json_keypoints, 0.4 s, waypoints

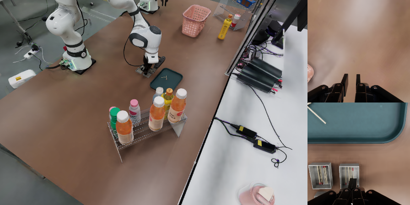R 453 -362 28, -15 1 -99, -3 -100 0, 1. L 320 124 292, 4 -7 -100, -80 -60 1, 18. Camera 888 -1139 884, -24 54 -81, 87 49 6
{"right": {"points": [470.9, -363.0, 147.1, 453.2, -352.1, 28.5, 452.5, -372.7, 28.5]}, "left": {"points": [315.1, 132.3, 411.6, 304.3, 112.9, 292.2, 335.0, 135.7, 291.8]}}

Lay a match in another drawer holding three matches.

{"right": {"points": [469.4, -363.7, 150.7, 451.8, -353.1, 32.0, 451.2, -373.3, 32.0]}, "left": {"points": [315.0, 132.4, 411.6, 304.4, 113.2, 292.2, 334.7, 135.7, 291.8]}}
